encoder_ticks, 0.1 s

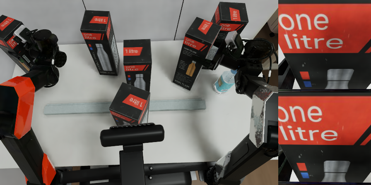R joints -9 101 -58 -39 68 -5, 414 -250 231, 53 84 -7, 84 -54 -5, 88. L joints -11 112 -76 -31 73 -7, 459 413 231, 44 90 -7, 90 -44 -5, 88. Camera -2 -32 790, 41 1 -91, -2 -100 -2
1947,3192,1388,1604,2817,1995,88,1918,3326,1187,1700,2875,1966,88

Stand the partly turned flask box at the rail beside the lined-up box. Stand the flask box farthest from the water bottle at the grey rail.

1946,3180,1379,1598,2818,1994,75,1917,3313,1182,1690,2876,1969,75
